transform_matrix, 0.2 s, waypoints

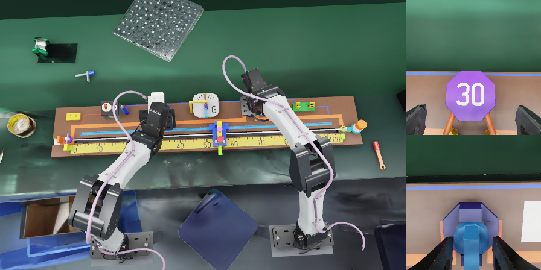R 461 -175 64, 23 -2 -97, -1 -100 2, 32. L 454 165 98, 71 1 -71, 0 -100 -1, 69. Camera 81 24 1084, 27 -1 -96, -5 -100 0
right matrix: 0.974 -0.014 0.227 0.461 -0.009 -1.000 -0.023 -0.175 0.227 0.020 -0.974 0.064; gripper: 0.032
left matrix: 0.706 -0.003 0.708 0.454 -0.010 -1.000 0.005 0.165 0.708 -0.011 -0.706 0.098; gripper: 0.069

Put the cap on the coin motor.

right matrix: 0.968 -0.014 0.252 0.460 -0.010 -1.000 -0.015 -0.175 0.252 0.012 -0.968 0.083
left matrix: 0.707 -0.004 0.708 0.454 -0.010 -1.000 0.005 0.165 0.708 -0.010 -0.707 0.098; gripper: 0.068
